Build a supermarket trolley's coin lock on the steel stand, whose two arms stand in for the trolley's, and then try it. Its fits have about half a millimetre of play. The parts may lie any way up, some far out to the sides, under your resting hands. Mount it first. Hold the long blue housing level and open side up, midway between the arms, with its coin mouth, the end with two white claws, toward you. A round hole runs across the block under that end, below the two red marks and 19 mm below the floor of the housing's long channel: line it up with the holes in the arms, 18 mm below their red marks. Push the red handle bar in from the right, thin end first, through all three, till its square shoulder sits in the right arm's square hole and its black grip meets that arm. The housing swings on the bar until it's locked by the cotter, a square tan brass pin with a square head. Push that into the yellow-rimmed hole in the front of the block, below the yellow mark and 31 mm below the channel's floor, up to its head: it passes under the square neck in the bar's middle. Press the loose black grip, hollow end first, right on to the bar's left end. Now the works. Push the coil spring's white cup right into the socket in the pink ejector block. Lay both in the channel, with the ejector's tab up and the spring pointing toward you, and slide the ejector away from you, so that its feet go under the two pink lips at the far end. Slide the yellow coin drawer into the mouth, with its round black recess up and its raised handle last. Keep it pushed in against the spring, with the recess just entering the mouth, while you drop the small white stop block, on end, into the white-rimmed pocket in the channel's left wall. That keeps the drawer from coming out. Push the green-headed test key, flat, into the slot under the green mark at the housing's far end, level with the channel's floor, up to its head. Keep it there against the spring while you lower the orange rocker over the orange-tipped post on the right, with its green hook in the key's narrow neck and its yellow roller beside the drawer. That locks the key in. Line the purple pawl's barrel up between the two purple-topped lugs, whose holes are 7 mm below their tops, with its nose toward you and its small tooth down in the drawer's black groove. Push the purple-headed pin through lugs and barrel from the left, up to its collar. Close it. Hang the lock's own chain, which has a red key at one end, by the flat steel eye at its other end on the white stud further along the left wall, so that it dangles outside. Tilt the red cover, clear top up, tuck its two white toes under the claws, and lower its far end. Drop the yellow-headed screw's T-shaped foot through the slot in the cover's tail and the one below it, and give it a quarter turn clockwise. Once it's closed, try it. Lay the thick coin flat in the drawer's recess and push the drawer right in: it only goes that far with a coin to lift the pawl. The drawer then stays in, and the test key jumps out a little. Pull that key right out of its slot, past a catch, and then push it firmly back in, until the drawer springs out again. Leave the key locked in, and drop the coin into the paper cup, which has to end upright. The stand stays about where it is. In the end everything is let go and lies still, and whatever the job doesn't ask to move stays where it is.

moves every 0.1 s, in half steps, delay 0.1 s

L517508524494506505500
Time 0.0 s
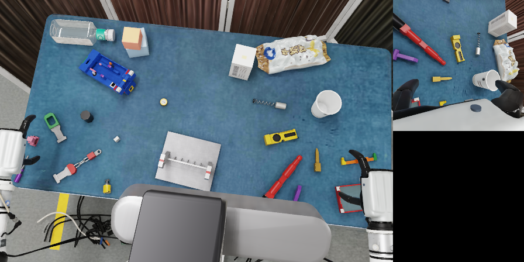C578 R595722274456575549508449585103e611657192 L394732298520584551503448585103e373664221

L535516547489510509500
L528508537493508507500
L528508535493508507500
L533516547489510511500
L542514556489514511500
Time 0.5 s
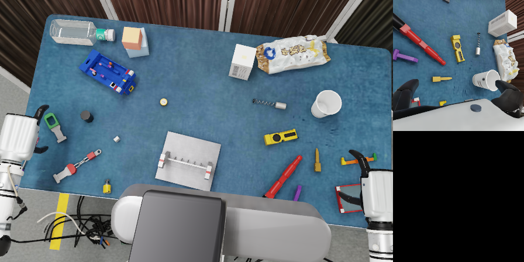C578 R595722274456575549508449585103e611657192 L401735307517589543513455588103e374662228

L540516556487514511500
L538516558487512511500
L540514556489512511500
L540516554489512511500
L540516556487514513500
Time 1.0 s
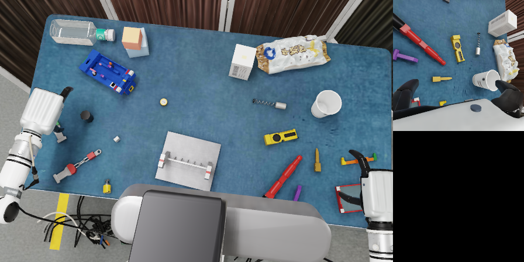C578 R595722274456575549508449585103e611657192 L413740322512595530529468590103e380657242

L538516556487514511500
L538514556489512511495
L540518556489512513495
L544518554487512511500
L542518556487512511500
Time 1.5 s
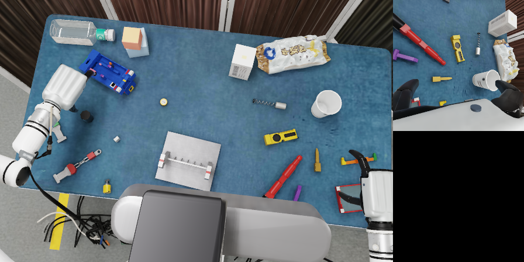C578 R595722274456575549508449585103e611657192 L423744336504598518542482589100e389655254

L542518556487514513500
L542518552487514513500
L535522549489512513500
L529524543491512513500
L526524533493510511500
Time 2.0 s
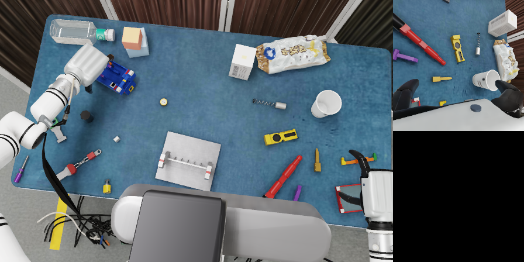C578 R595722274456575549508449585103e611657192 L433749350497600508551495586100e400657263

L519518528495510511500
L512512515497506506500
L503516508501504506500
L500522502
L500522500
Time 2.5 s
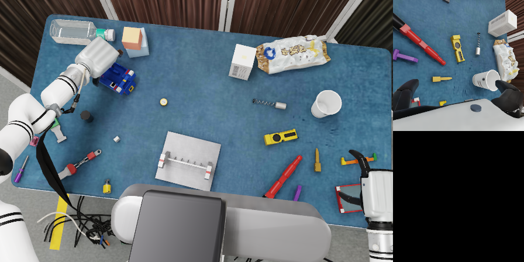C578 R595722274456575549508449585103e611657192 L436752354493600506555499584100e407660267

L500518502
L500516502
L500516502498502502500
L500516500
L500510502
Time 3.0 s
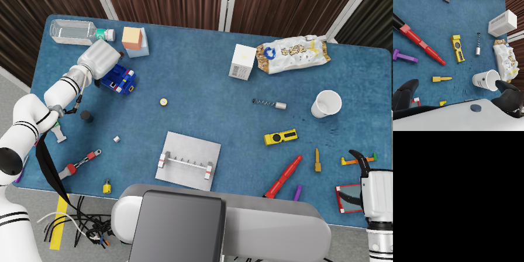C578 R595722274456575549508449585103e611657192 L435757354492600505555500584100e409665268

L502506500
hold
hold
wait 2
L498518500
L496534502
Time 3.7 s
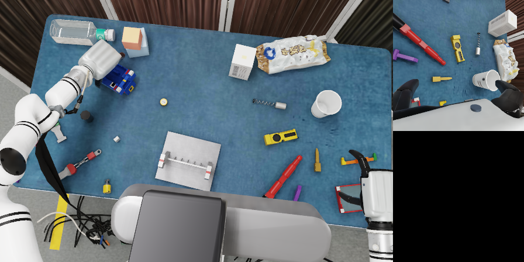C578 R595722274456575549508449585103e611657192 L436758355493600505555500583100e410667268

L496540498
L498534498
L500518498500502500460
L500508498500502500460
L498500500500500500460
